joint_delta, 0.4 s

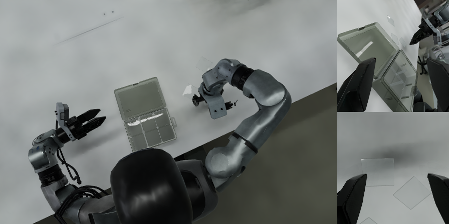R joints -87 -80 97 1 -31 -56 40, 185 -221 57, -18 4 -98, 10 99 3, 67. L joints -33 52 0 9 -51 63 -72, 263 118 138, 15 -97 -21, -61 -26 75, 58. Camera 117 -45 864, 10 -5 -99, -39 -92 1

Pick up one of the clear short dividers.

R535465493481404526434501 L500500500500500500500501
